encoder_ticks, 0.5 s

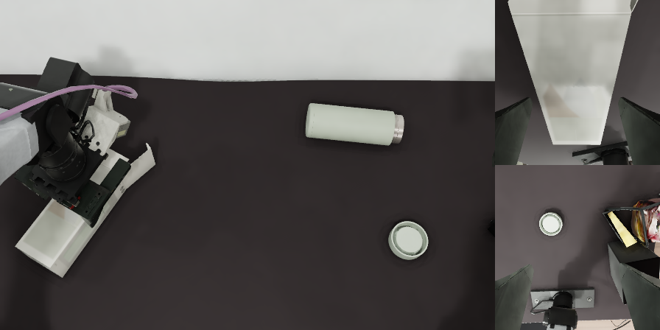R joints -11 85 109 -87 -4 -10, 274 -359 299, 46 -2 -89, -1 -100 1, 87. L joints -14 103 76 -60 1 17, 298 246 70, 5 -3 -100, -50 -86 0, 87. Camera 5 -3 849, 42 -3 -91, -1 -100 3
1918,3018,3292,1061,1999,1936,87,1892,3217,2917,1363,2059,2236,87

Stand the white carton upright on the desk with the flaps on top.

1918,3018,3292,1061,1999,1936,87,1892,3239,2886,1408,2059,2234,87
